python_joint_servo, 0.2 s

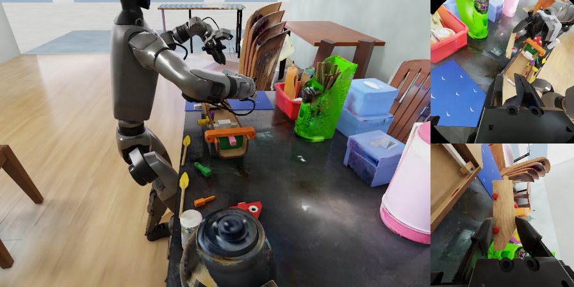R joints -42 -73 45 3 -4 -28 16, 328 -111 174, 51 75 -43, 52 13 84, 38. L joints -60 50 -18 4 -28 64 -72, 312 75 225, 11 -81 -58, -89 -34 30, 18. Camera -124 -886 519, 33 78 -54, 92 -39 0
right.servo_j([-0.735, -1.277, 0.791, 0.058, -0.061, -0.491, 0.280])
right.gripper.move(0.038)
left.servo_j([-1.048, 0.867, -0.310, 0.067, -0.483, 1.121, -1.257])
left.gripper.move(0.018)

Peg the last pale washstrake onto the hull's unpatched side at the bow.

right.servo_j([-0.822, -1.201, 0.808, 0.008, -0.174, -0.470, 0.303])
right.gripper.move(0.000)
left.gripper.move(0.019)
